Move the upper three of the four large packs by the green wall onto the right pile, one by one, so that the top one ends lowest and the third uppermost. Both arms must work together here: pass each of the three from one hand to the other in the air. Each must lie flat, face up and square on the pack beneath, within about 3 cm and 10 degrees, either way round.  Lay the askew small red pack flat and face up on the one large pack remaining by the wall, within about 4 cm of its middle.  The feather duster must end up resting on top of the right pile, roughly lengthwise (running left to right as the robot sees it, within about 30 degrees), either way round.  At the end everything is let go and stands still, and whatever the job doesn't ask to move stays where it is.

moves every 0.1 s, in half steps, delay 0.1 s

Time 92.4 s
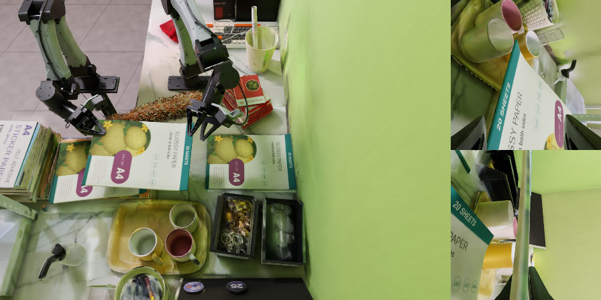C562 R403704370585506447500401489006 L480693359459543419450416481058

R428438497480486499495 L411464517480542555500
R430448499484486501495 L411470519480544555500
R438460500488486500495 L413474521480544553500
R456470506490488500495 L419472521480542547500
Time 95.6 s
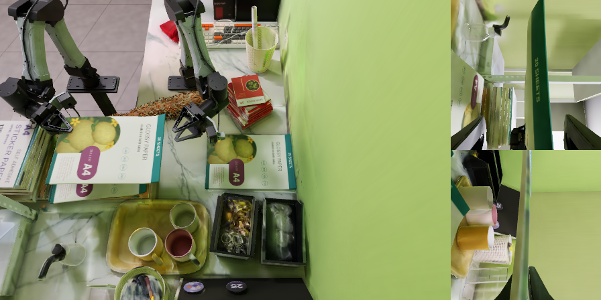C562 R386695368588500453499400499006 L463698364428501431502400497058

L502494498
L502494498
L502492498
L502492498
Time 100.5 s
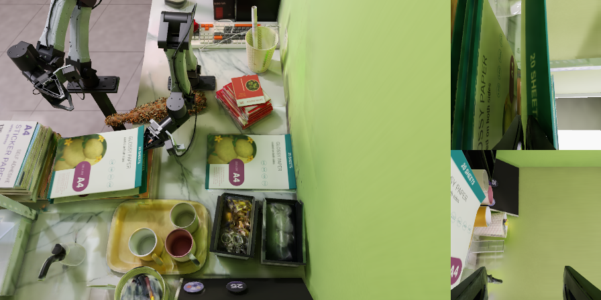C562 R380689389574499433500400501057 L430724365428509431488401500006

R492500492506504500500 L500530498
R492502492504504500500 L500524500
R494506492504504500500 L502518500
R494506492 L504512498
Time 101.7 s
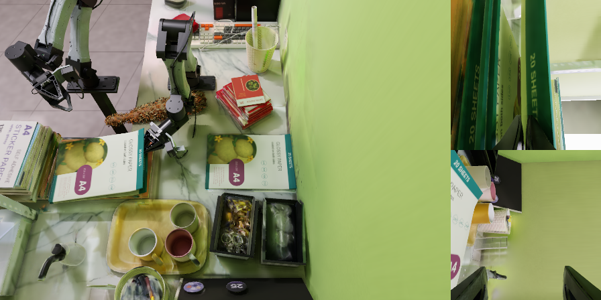C562 R379689388573501431499400498057 L430728364430510429487401499006

hold
hold
L500502502502500496514
L498502502502500492510
L498504500503500480514
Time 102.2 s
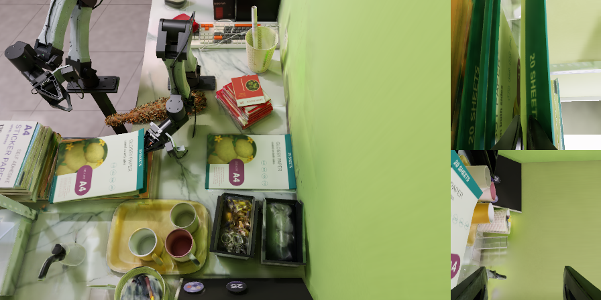C562 R379689388573501431499400498057 L430727364430509429487401499016

L496506500505500468505
R504500502502498498500 L496512500508500456512
R508502504504498496500 L498520498510500448509
R522512511518496489507 L500534500516498443513
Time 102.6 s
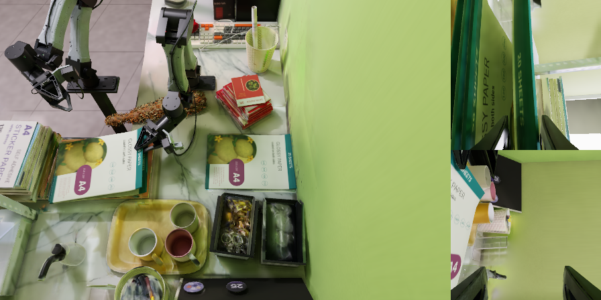C562 R379689388573501431499400498057 L428723364432516429474403502029

R535520517531496485507 L504544502520498439508
R547528522543494480506 L512548506520498449507
R549538522553496478500 L518544509518498457500
R547544520559498480500 L535540513515498469500
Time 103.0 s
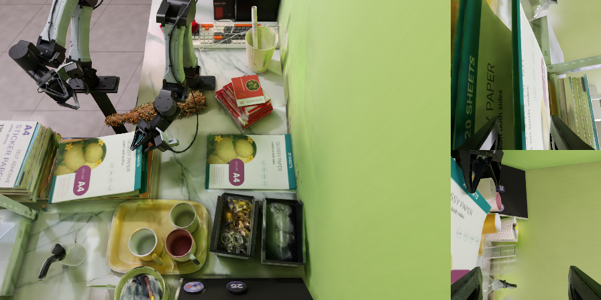C562 R385690391576505435494401485065 L428725364437533429455411499039

R547548520563500484500 L547530512511500478500
R547548520566500487506 L552514510507502486500
R545548522568502489506 L558504510506502490500
R545552522568502493506 L559486516506506492500
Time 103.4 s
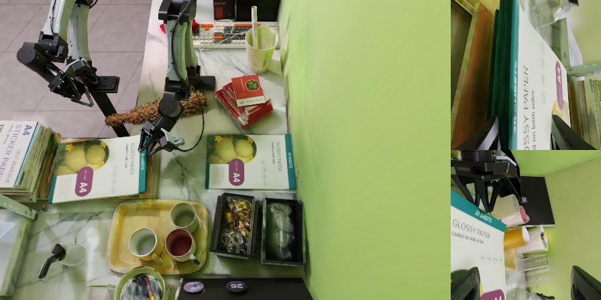C562 R394695394578518440489409459071 L436727363442538428449414495039

R543552524566504497500 L561476520508508494500
R539548523560504502500 L557460520510506496500
R533544521554504504500 L549450520512506496500
R525542517546504506500 L535458523516506497500
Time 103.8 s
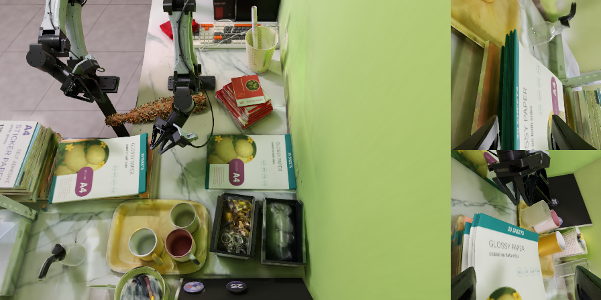C562 R401699398579533448491422438074 L447717362445535424448414498039

R525540517542504508500 L533460525518504497500
R527536519540504508500 L535464527522502499500
R527530519536502509500 L535470527522502499500
R527528519536504511507 L537462525520500499500
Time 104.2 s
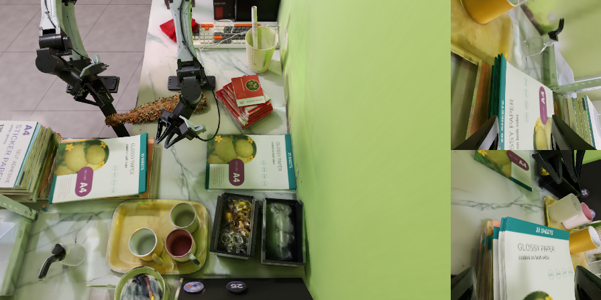C562 R406704400577546455494435424074 L454706361447535423448415497039

R529532519537502513507 L539460525520498499500
R527530519533502513500 L533468525520500499500
R529532521537502517500 L545482518522492495500
R533534523539502521500 L554500512526486493500
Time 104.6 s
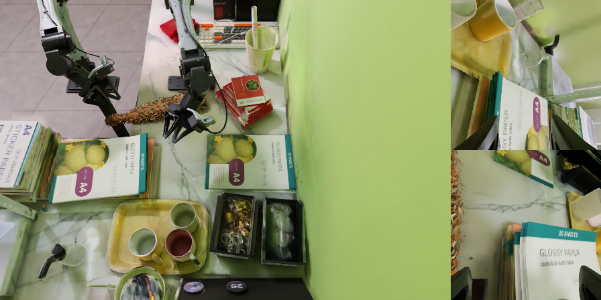C562 R410707402574557464499447415080 L461696360451537421447415494039

R539536527541502524500 L568520507530478487500
R539540529541502528500 L582536499533470483500
R537544531539504533507 L592552500537466479500
R537544531537504537507 L596558504539464478500
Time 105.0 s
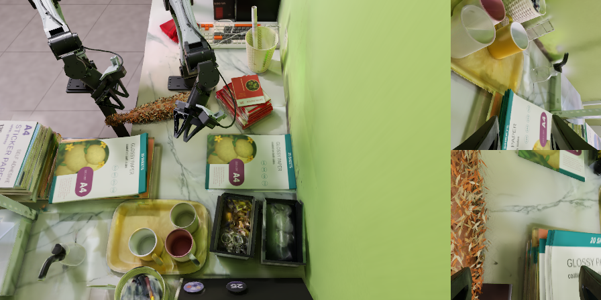C562 R418711406566572477508463407083 L473694357464544417443420482039

R521534523527504529500 L572550511535472483500
R519534523525504531500 L573546517535472483500
R523536527525502535500 L579546521535472481500
R521530523521502527500 L565542522531478485500
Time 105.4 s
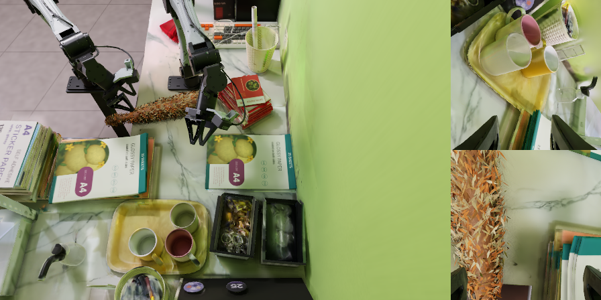C562 R424715408554583487513476404087 L484697356482553417441427466039

R523534527519500531500 L571544527533476483500
R519534529519500535500 L575544531537474483500
R531534531518498541507 L589542535541470478500
R533538533518496545507 L596542540543468478500
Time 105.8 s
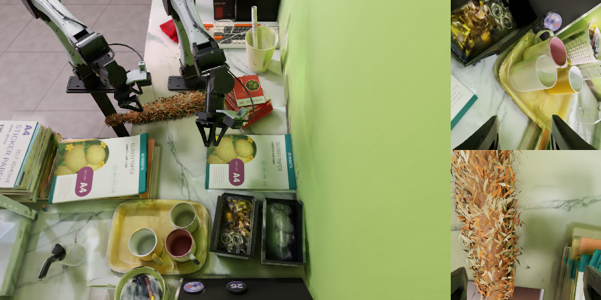C562 R431719411541591494519485403090 L496698356497560420441435453039

R523542533514498548506 L592544549545470478500
R519540531512496550500 L588546557545470478500
R515540533508496550500 L586544563547470480500
R515538533506494550500 L585542567549472480500
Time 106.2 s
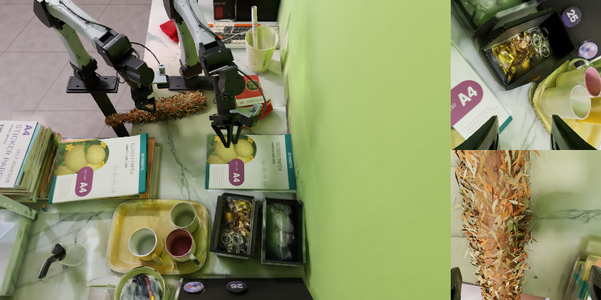C562 R439723414522598499526493404095 L510700358517568428444447437039

R505534530504496544500 L579538567547474482500
R495526524503498536500 L567536568545478484500
R485520521503500530500 L553536568544480488500
R485516519503500524500 L540534563542484492500
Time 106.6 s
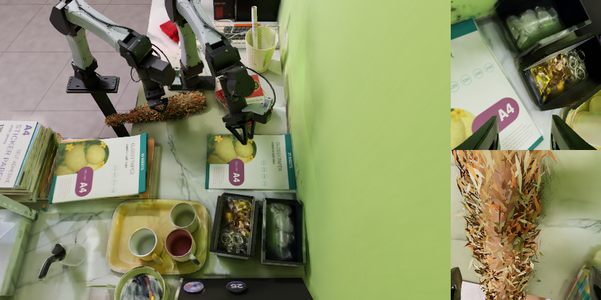C562 R442726416507600498529496405095 L521701362533573439448460424039

R485516517505500520500 L526532555536490497500
R485516517505500516500 L520530551534492499500
R485516515505500514500 L518530551532494499500
R487514515504500510500 L518528549532494499500
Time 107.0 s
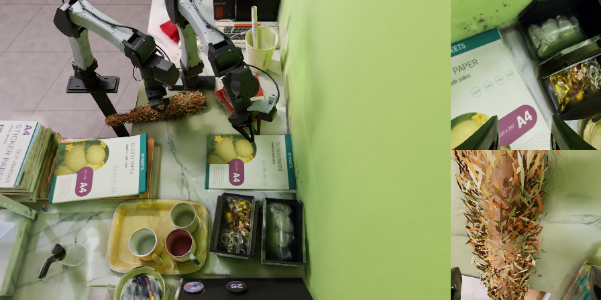C562 R442726416503600497529497405095 L526701365538575446451466419039

R489514514506500510500 L516528549532494499500
R489514516506500510500 L514528548530494499500
R489512514506498510500 L514528550530494501500
R492508510504498506500 L512528548530494501500
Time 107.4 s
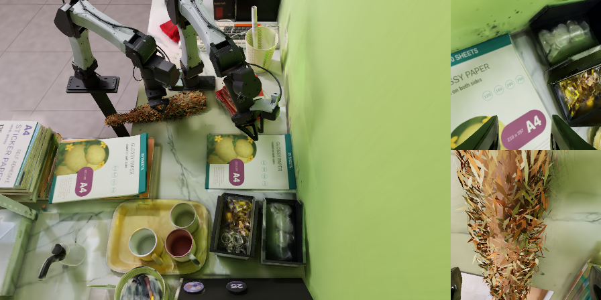C562 R441727417500600499530499405095 L528701367542575449453470417039

R494504506 L508528544528496503500
L502528540526498503500
L497528538526500505500
L497526538524500505500
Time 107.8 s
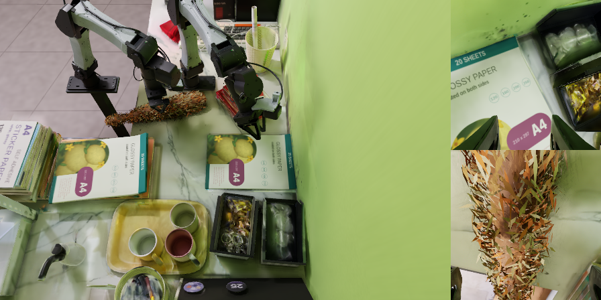C562 R441728418498600499530500405095 L530701367544575451454472416039

L497526538524500505500
L495526536522500505500
L491524530518500505500
L491520522514500505500
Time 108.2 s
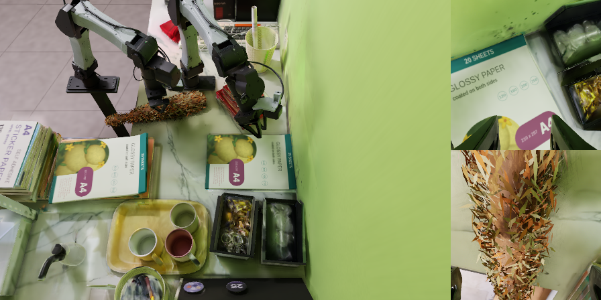C562 R441728418498600500530500405095 L530703370544578456454477414039

L491514516510500506500
L494508510506500504500
L496504504
hold
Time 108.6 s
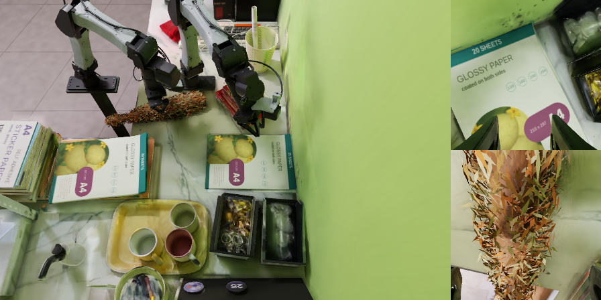C562 R440728418498600500530500405095 L529704372542581460455481413039

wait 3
R512510504
R522522509
R541544516
R555564520
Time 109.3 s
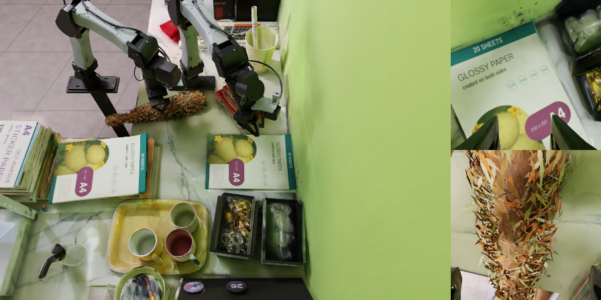C562 R442729420499600500531500405095 L529705372542581460455481413039

R549564514
R547570512
R546568508
R538572505498504498486
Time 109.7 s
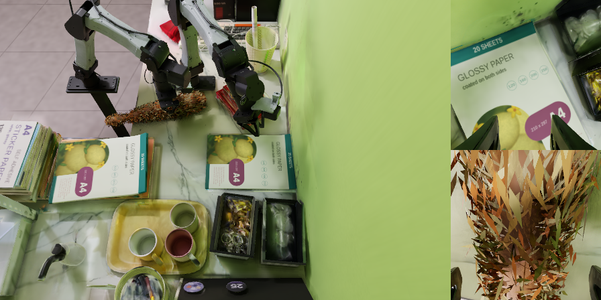C562 R449738423498600500532501405095 L529705372542581460455481413039

R526576503498502500486
R514562497498504500487
R512544494498504498495
R512526494
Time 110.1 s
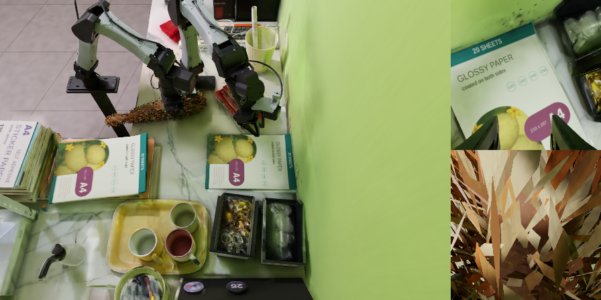C562 R451747424498600500532501405077 L529704372542581460455480413039

R510520494
R508516494500502500460
R506516496500502500460
R504516496500502502461
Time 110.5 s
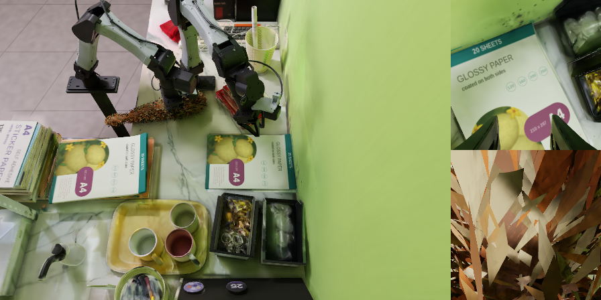C562 R452747424499600500532500405043 L529704372542581460455480413039

R504516496500502502477
R502514496500502502478
R502512496500502502478
R502510498
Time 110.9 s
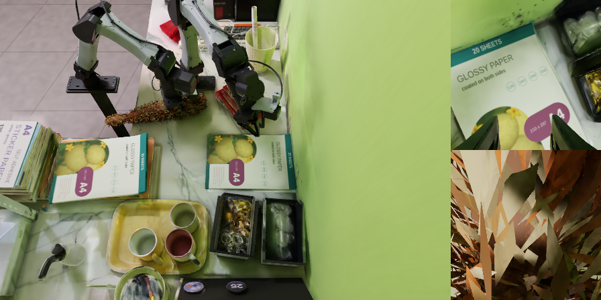C562 R452748424499600500531500405042 L529704372542581460455480413039

R500498494
R498484490
R491456480498502500490
R487428472
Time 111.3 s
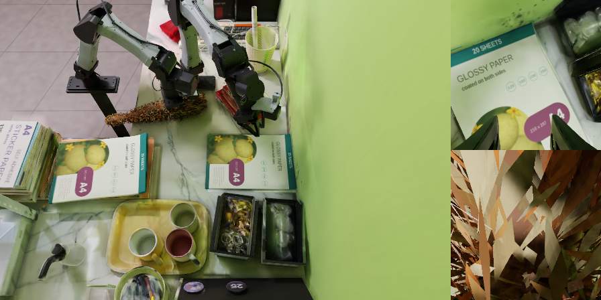C562 R452748423498600500531501405042 L529704372542581460455480413039

R483416469498504498490
R472404461 L494506504504500500500
R462400459496502498490 L488514506508500500500
R456394458496502496490 L486518511510500500500
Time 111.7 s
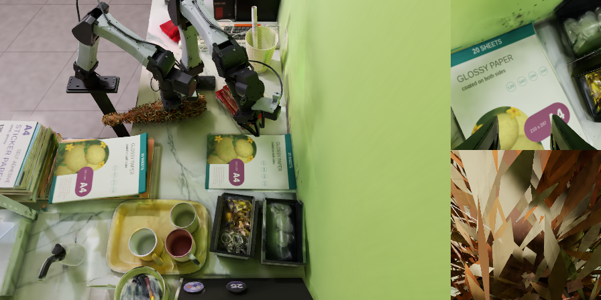C562 R451741417498600501527501404042 L529704372543581460455481413039

R454390452494502492490 L475534519520500499500
R452388448492502490490 L463550531530500499500
R452388444490502488490 L455562540538500497500
R461408461492500490490 L467552537532498499500
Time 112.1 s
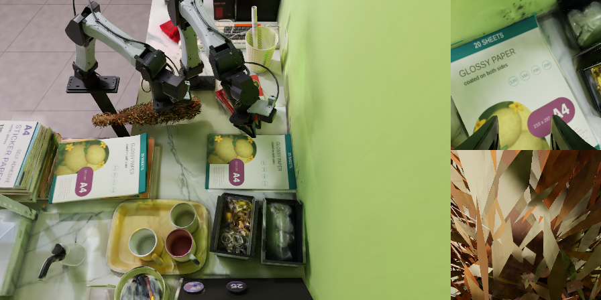C562 R445730406501600499521499402042 L524709373543584467453490412039

R460412459492498492490 L472546543532498495500
R456412456492498492490 L474544547534498493500
R452404446490500490490 L466554555540498490500
R443418434490504492490 L462550557542500490500
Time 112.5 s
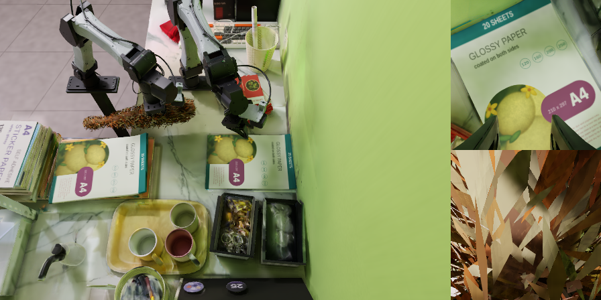C562 R441724399503600497519496402042 L520714377546586477452502412039

R439434434492504494490 L466544559542500486500
R444448442492502496490 L474536559540500486500
R448458440494500498490 L478532559539502484500
R450468438494500498490 L480528561539502484500
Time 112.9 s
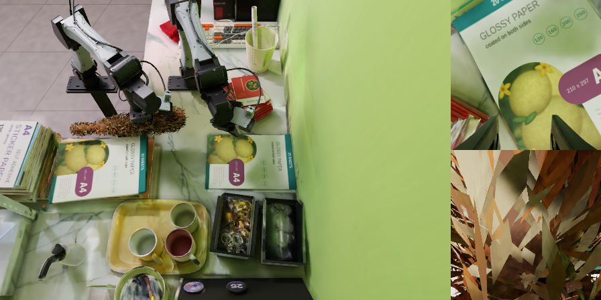C562 R433720387505600494513494401042 L514719382550586488450518415039

R449476432496500500490 L480526561539502482500
R447486432496502502490 L480524561539504480500
R447486432496502502490 L482520561539504480500
R449484432496502500490 L484518561539506478500
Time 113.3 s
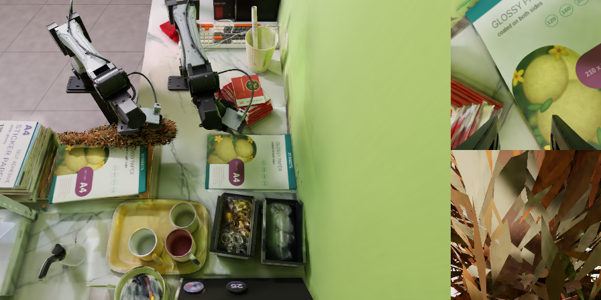C562 R426721374505600493508493401042 L510722387557582497449532420039

R460478453 L492512552533504483500
R460478451494500500490 L494508552533504481500
R458480450492500498490 L494506552533506479500
R454480436488502496490 L490506556537508477500
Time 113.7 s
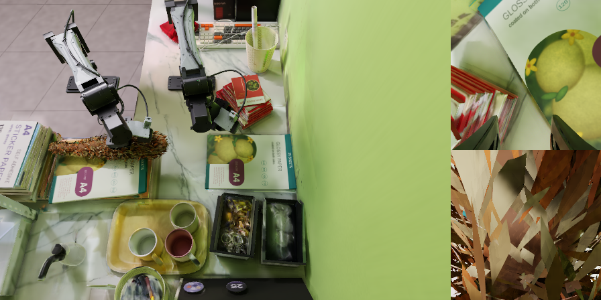C562 R421721365505600491505491400042 L508723390563578503450544426039

R462480451490502498490 L494506550533506481500
R470486455492500498490 L496498552535510477500
R474494461492498500490 L494494556541514470500
R477500473494498502490 L488492560547520464500
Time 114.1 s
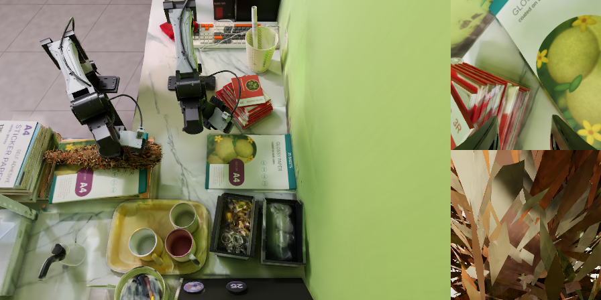C562 R416723357507599490501490401042 L506723394570571507450556434039

R479502483496498504490 L490484558547522460500
R484504489498496504490 L496478554546522456500
R484510491500496506490 L502474550546522456500
R484514491500496506490 L512472548550520458500
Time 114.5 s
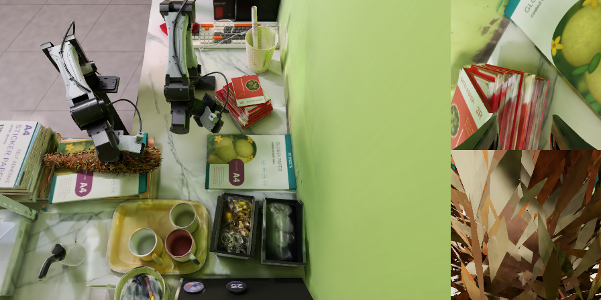C562 R416726356506599491501491400042 L502722399582557509454574451039

R482512491500496506490 L520472545551516462500
R482502493498496504490 L522476539545510468500
R482498493 L519476533545510470500
R482500493 L519476531549512472500
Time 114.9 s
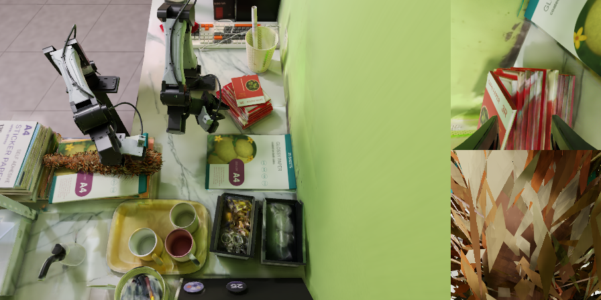C562 R416729356505600492501492400042 L504721402589544512462586466039

R482500493 L517476529545512474500
R482500495 L515474527549512474500
R482498495 L515472523551514474500
R480498495 L513476522545512478500
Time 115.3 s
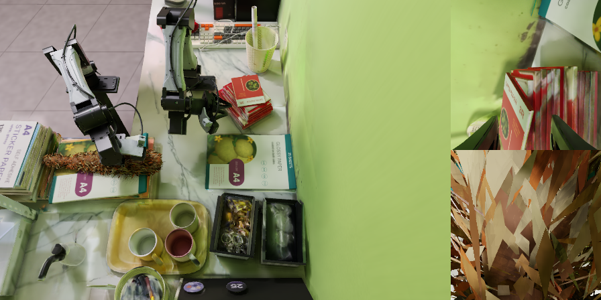C562 R416729355505600492501492400042 L506719404593533514469593481039

R480496495 L509478518535510483500
R482496495 L507480516528508489500
R482496495 L505482516524506491500
R484496495 L505486516522504493500
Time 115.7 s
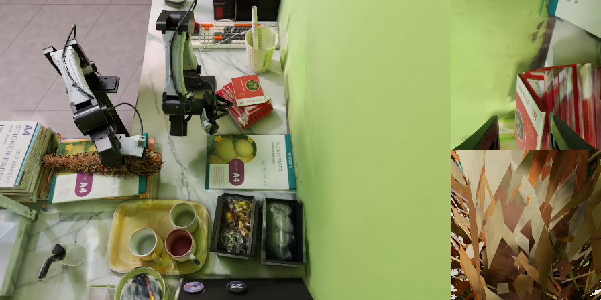C562 R416730355506600492502492400041 L507718404595529514473595487039

R484494497 L503486516522504493500
R484494497 L503488514520504495500
R484494497 L500492510514502495500
R484494497 L500494508510502498500
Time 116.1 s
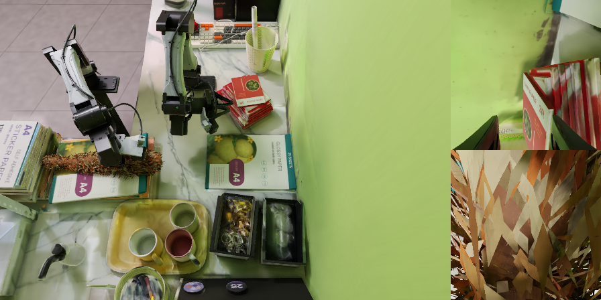C562 R416730355506600492503492400041 L507717405596525514475597495039

R486496497 L500498504
R486496499
R488496498
R488496498
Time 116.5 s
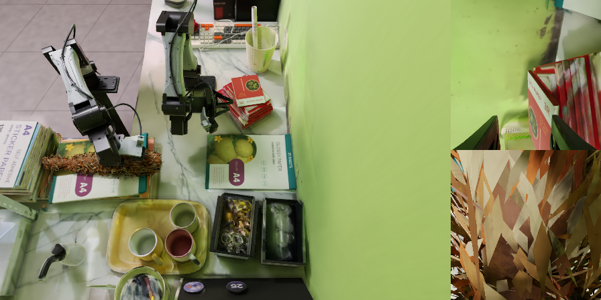C562 R415730355506599492503491400041 L507717406596524514476597498039

R490496500
R490496500
R490496500
R492496500
R492496500
R492496500
R492496500
R492496502
R492496502
R494496502
R494496502
R494496502
R494498502
R494498502
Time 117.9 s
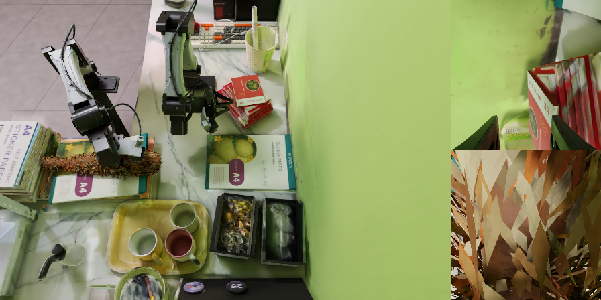C562 R415729355506599491503491400041 L507717406596524514476597498039

R494498502
R494498502
R494498502
R494498502
R494498502
R502496502 L500510504498494506500
R508494502 L500522508496490512500
R518498501 L500542512495482524500
R528504501 L503558516493474532500
R528510503 L515554519493472530500
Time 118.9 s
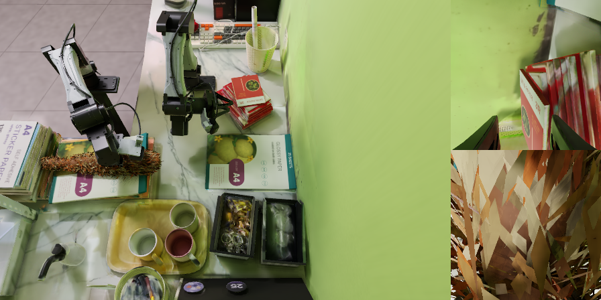C562 R415727354505599490502490401041 L507721407593531519469595495039

R528516503 L523544517493474524500
R528514503504498500538 L529530515495480514500
R528512503504498498538 L531518513496484508500
R534512505504498494529 L530510511498488504500
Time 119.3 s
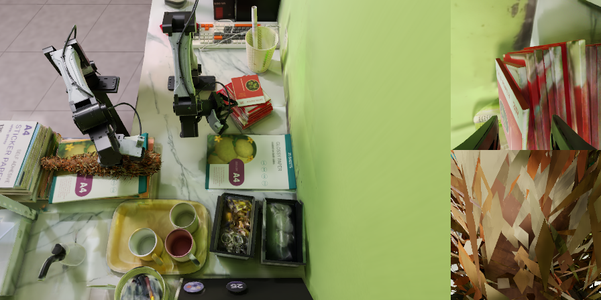C562 R411727354496599489502489401077 L512725410587539530463592488039

R556514508505496482500 L533506513500488502500
R562484508499496474500 L530502511500490500500
R562450506491496468500 L530500511500492500500
R558440504489496468500 L522498505
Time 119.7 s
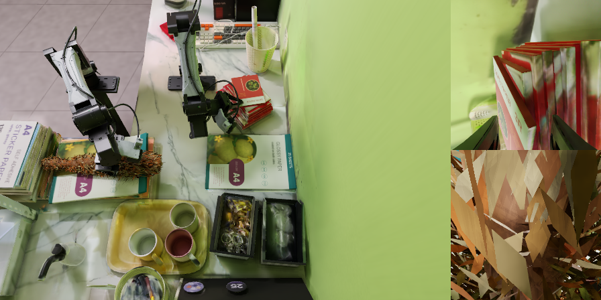C562 R410728354493599489502489401079 L517726413584540536462592486039

R558412504483498465500 L516498501500498498500
R558388502476498461500 L510496498
R558390502476498461500 L508496496
R556410504483496463500 L508496498
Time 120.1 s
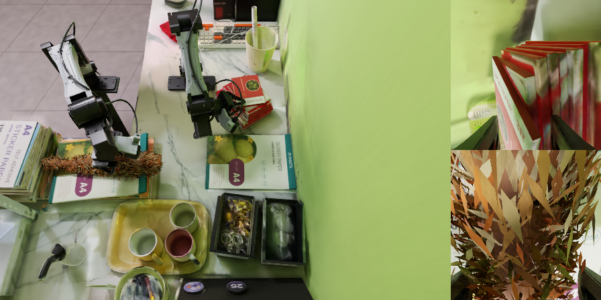C562 R411719353497598481501481402079 L518727414584541537462591486039

R556436506489496466500 L506494498
R554462508495496470500 L506494498500500496460
R554470508497496472500 L506494498500500496460
R554470508497494472500 L504496498500500496481
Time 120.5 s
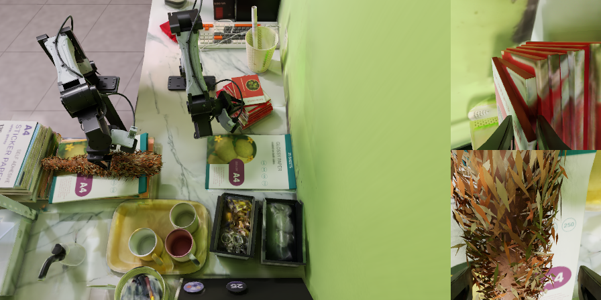C562 R411714353499597478500478403079 L519725413586537536465593488010

R554470508497494472500 L498508498496496502489
R554470508497494472500 L496512498494496506490
R554470508497494472500 L496514498494496506490
R547464516497496472500 L496504498494496506490
